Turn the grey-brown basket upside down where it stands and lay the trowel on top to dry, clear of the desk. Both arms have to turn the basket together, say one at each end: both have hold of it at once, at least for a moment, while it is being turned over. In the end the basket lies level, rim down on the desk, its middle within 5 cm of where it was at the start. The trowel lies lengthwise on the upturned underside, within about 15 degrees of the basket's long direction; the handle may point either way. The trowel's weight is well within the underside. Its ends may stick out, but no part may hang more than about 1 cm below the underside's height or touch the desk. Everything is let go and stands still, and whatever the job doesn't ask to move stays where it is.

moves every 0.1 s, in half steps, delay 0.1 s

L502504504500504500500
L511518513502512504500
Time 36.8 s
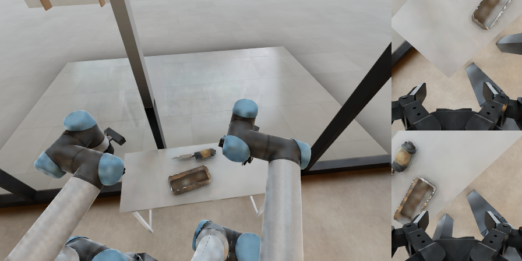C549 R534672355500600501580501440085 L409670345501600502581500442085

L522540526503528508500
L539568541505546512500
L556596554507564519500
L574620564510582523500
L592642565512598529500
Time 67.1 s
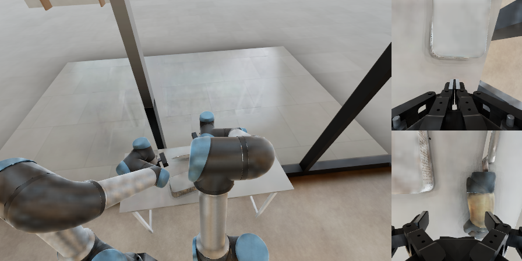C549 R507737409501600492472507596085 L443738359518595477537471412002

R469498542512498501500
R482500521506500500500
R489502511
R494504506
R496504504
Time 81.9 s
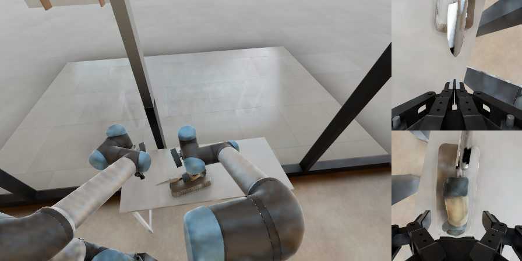C549 R485718370500600500460500592078 L423713357518595477537471412002

R500504498
R500504498
hold
hold
hold
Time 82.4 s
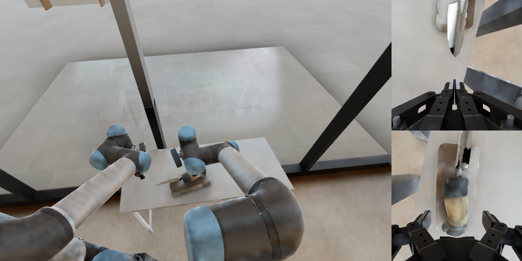C549 R485718370500600500460500592078 L423713357518595477537471412002

hold
hold
hold
hold
hold
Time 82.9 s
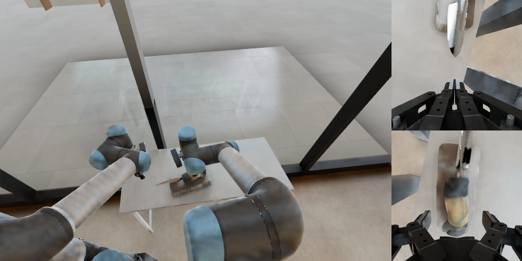C549 R485718370500600500460500592078 L423713357518595477537471412002

done
